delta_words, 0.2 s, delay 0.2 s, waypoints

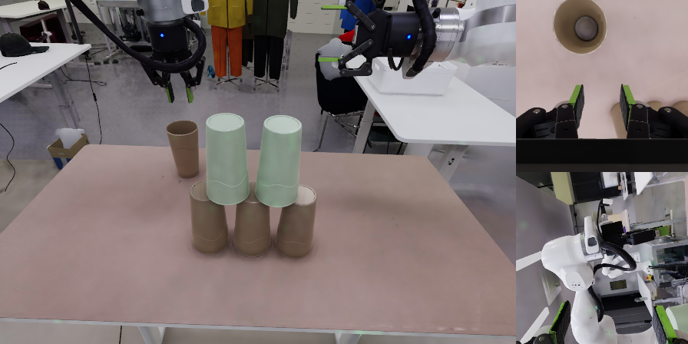R 123 119 588, -98 5 17, 2 99 -17, 83. L -174 274 642, 4 100 6, 100 -4 -3, 38. Camera 555, 2 61 79, 100 -3 0

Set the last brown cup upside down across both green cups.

R right 0 tipaway 1 close 1 L left 28 down 30 away 27 tipaway 2 open 1
